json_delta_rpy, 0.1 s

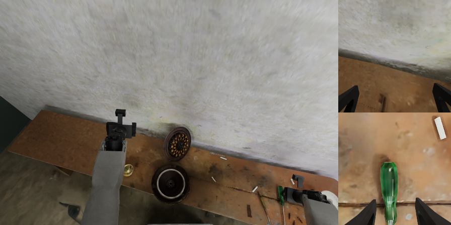R 311 -578 57, 27 -7 -96, -26 -97 0, 47. L 595 294 333, 78 9 -62, 1 -99 -13, 89. Base. Camera 162 59 1063, 57 0 -82, 0 -100 -1

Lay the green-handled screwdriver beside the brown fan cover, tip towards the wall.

{"right": {"position": {"x": 1.2, "y": 4.8, "z": -6.9}, "rotation": {"roll": 0.0, "pitch": 0.1, "yaw": 0.8}, "grip": 0.54}}
